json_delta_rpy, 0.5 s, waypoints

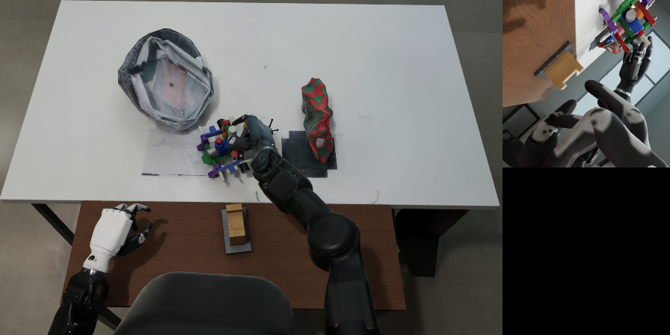R 672 38 136, 36 92 -15, 93 -35 10, 34, tips -74 87 152, -81 140 161, -83 101 130, -110 121 131, -96 103 84. L 427 209 128, 37 -89 -27, 72 10 68, 24, tips 65 98 154, 69 145 159, 74 111 130, 101 133 132, 88 112 84. Camera 28 -40 1102, 49 2 -87, 5 -100 1

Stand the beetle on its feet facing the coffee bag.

{"right": {"position": {"x": -18.2, "y": -36.0, "z": 5.0}, "rotation": {"roll": 0.1, "pitch": 0.2, "yaw": 0.2}, "grip": 0.49, "thumb": {"thumb_x": 0.0, "thumb_y": 0.5, "thumb_z": -0.1}, "index": {"index_x": 0.0, "index_y": -0.6, "index_z": -0.1}, "ring": {"ring_x": 0.0, "ring_y": -0.1, "ring_z": 0.0}}, "left": {"position": {"x": 1.3, "y": -25.0, "z": 35.0}, "rotation": {"roll": 11.0, "pitch": -2.2, "yaw": -4.8}, "grip": 0.43, "thumb": {"thumb_x": 0.1, "thumb_y": -1.7, "thumb_z": 0.5}, "index": {"index_x": 0.2, "index_y": 2.3, "index_z": 0.5}, "middle": {"middle_x": -0.1, "middle_y": -0.1, "middle_z": -0.1}, "ring": {"ring_x": 0.0, "ring_y": -0.1, "ring_z": 0.0}}}
